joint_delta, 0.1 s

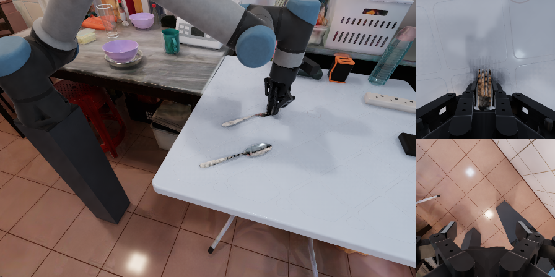R joints -204 -117 114 -86 -90 19, 324 -247 302, 0 -1 -100, -68 -74 1, 85. L joints -174 -45 70 -115 -91 -29, 736 459 28, 0 -2 -100, 58 -81 2, 19. Camera 677 -130 439, -18 67 -72, 96 28 2

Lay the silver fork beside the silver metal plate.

L500489490521500500481
